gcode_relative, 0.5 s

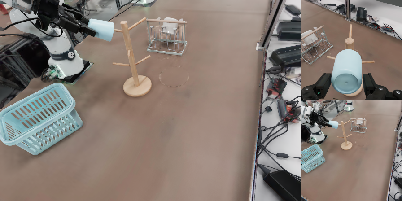R 348 -60 343, 57 48 -67, 64 -76 1, 58. Camera 840 -536 643, -36 56 -75, 90 41 -12

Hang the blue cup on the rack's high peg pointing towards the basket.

G91 G1 X7.8 Y6.7 Z-9.1 A-0.1 B0.2 C0.0 S18.2
